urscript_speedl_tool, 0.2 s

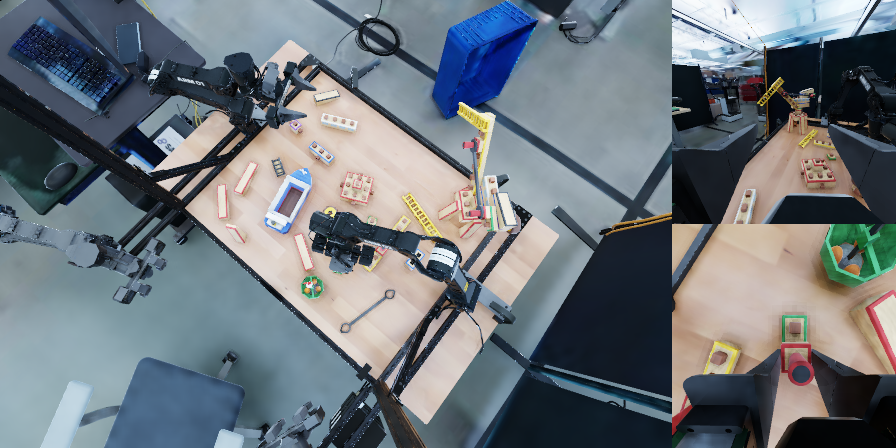R 14 1072 155, -7 97 -25, -96 0 27, 31. L -81 821 555, 95 -6 -31, -31 2 -95, 80. Camera 1109, 0 97 24, 100 0 0

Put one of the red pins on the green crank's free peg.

speedl(in_tool([-0.006, -0.005, 0.022, 0.00, 0.00, 0.00]), a=5) # right
rq_move(255) # right
speedl(in_tool([0.000, 0.000, 0.000, 0.00, 0.00, 0.00]), a=5) # left
rq_move(0) # left
